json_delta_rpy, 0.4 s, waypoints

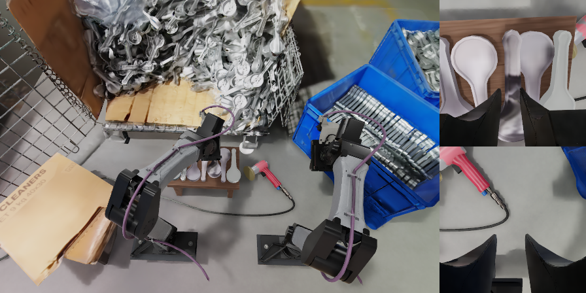R 248 -297 268, 48 0 -88, 2 -100 0, 32. L 303 64 211, 48 -14 -86, -1 -99 15, 21. Camera -126 28 1006, 51 2 -86, 3 -100 0

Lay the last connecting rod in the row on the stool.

{"right": {"position": {"x": 0.2, "y": 0.3, "z": -0.4}, "rotation": {"roll": -0.2, "pitch": -0.2, "yaw": 0.2}, "grip": 0.35}, "left": {"position": {"x": -2.0, "y": -1.1, "z": -19.5}, "rotation": {"roll": 1.4, "pitch": 3.0, "yaw": 1.6}, "grip": 0.00}}
